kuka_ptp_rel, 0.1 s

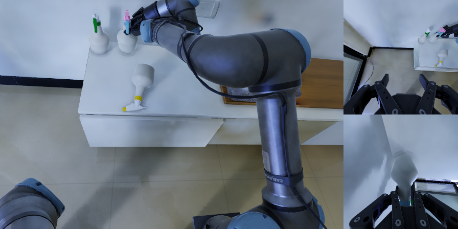R joints -74 -142 -65 -33 133 120, 818 -14 128, 14 75 -65, -99 8 -11, 37. L joints -45 -53 -111 -85 72 40, 372 371 418, 48 2 -88, 3 -100 -1, 88. Camera 10 -20 734, 52 -20 -83, -10 -98 17

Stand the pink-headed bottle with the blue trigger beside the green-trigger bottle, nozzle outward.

R: PTP_REL {A1 0.03, A2 -0.30, A3 0.45, A4 -0.17, A5 0.24, A6 1.02}
R: GRIP(0.0)
